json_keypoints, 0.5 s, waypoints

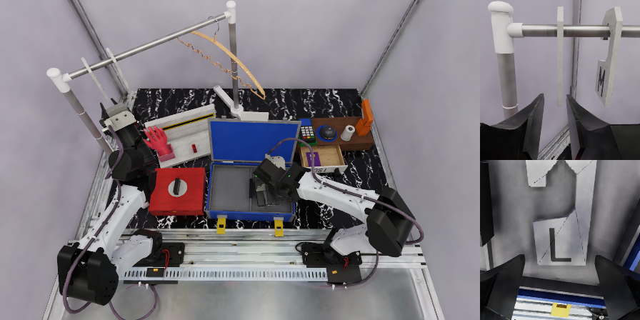R 171 -108 72, 34 5 -94, 14 -99 0, 81. L 310 369 414, 71 51 49, 58 -81 0, 24. Camera -171 12 947, 50 0 -86, 0 -100 0
{"right": {"points": [130.2, -114.1, 184.8, 164.1, -57.8, 72.4, 177.9, -158.1, 71.9]}, "left": {"points": [225.2, 308.2, 354.6, 323.0, 351.2, 413.5, 297.1, 387.2, 413.5]}}

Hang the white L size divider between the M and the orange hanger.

{"right": {"points": [130.3, -113.9, 184.9, 166.8, -76.1, 72.5, 175.4, -138.5, 71.9]}, "left": {"points": [225.1, 308.2, 354.6, 323.1, 351.3, 413.4, 296.8, 387.6, 413.4]}}
